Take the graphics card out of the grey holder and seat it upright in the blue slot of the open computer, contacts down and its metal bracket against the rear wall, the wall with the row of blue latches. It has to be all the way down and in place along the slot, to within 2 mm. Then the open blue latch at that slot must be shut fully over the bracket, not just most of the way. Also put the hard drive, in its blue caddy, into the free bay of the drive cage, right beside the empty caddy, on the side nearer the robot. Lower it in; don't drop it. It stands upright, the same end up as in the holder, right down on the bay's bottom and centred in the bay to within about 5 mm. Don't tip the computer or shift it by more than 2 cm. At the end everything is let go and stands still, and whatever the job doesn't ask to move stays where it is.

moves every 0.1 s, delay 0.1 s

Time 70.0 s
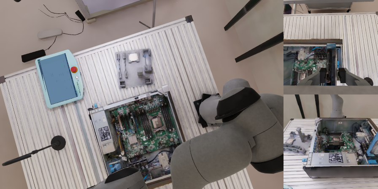C586 R475721172505599486405501470025e571633236

R495510498
R492509499
R490508500
R488507501
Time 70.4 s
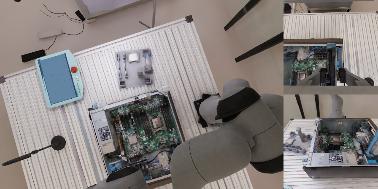C586 R475722173505599486404501470025e571633237

R487507502
R487508503
R488508503
R489511501
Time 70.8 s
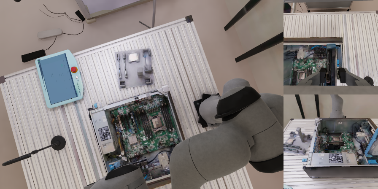C586 R474722175505599486404501470025e571633237

R490514500501500501490
R491514498
R492516497
R493519497
